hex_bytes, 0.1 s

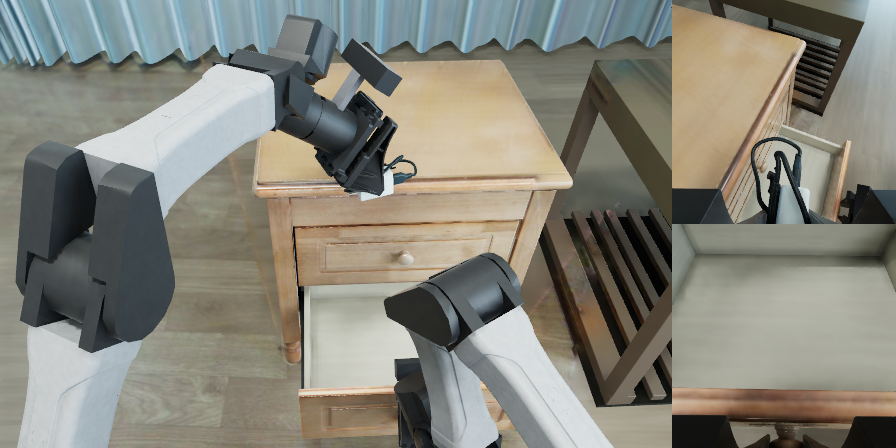R 133 857 421, -4 65 75, 100 -1 6, 25. L 46 458 570, 73 62 30, 40 -3 -91, 31. Camera 928, 0 69 73, 100 0 0

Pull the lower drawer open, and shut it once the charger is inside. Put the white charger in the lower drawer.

8037FB800800800800FFF800800800800800800FFF
